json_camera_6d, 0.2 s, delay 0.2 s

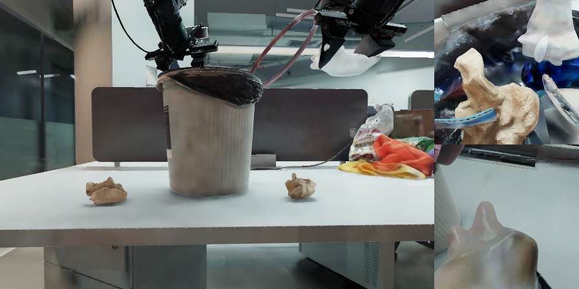R 231 -155 451, -17 60 78, 98 4 19, 55. L -62 -155 566, 26 63 73, 94 1 -35, 42. Camera 122, 0 -100 -2
{"right": {"position": [0.231, -0.155, 0.451], "rotation": [-0.082, -0.800, 0.594, 0.982, 0.038, 0.187], "gripper": 0.055}, "left": {"position": [-0.062, -0.155, 0.566], "rotation": [0.223, -0.777, 0.589, 0.939, 0.008, -0.345], "gripper": 0.042}}

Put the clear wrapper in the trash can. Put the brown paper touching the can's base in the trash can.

{"right": {"position": [0.179, -0.187, 0.424], "rotation": [-0.142, -0.803, 0.579, 0.956, 0.041, 0.291], "gripper": 0.015}, "left": {"position": [-0.063, -0.155, 0.570], "rotation": [0.219, -0.784, 0.581, 0.942, 0.014, -0.335], "gripper": 0.068}}
